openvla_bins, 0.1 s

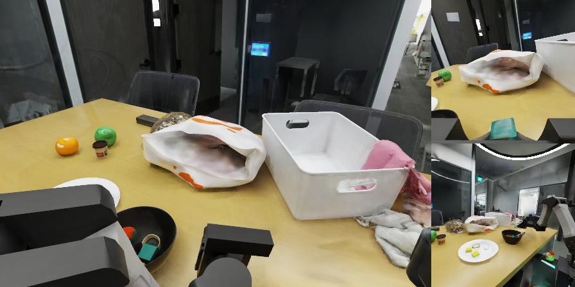R 1 192 504, -4 -49 87, 98 16 13, 29. Camera 483, 1 -89 -46

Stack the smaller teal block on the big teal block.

128 129 132 129 128 127 0
